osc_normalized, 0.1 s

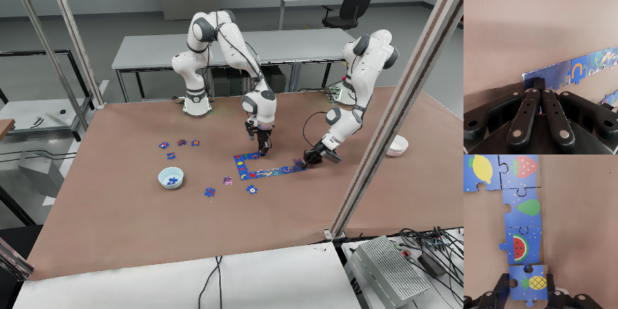R 458 -189 23, -1 -1 -100, -100 -7 1, 44. L 587 7 16, 1 -57 -82, 1 -82 57, 0. Camera 1492 -486 987, -73 9 -68, 12 99 0

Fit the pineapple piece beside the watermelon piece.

[0.001, -0.002, -0.001, 0.000, 0.000, 0.000, 0.24, 0.000, 0.002, 0.000, 0.000, 0.000, 0.000, 1.00]
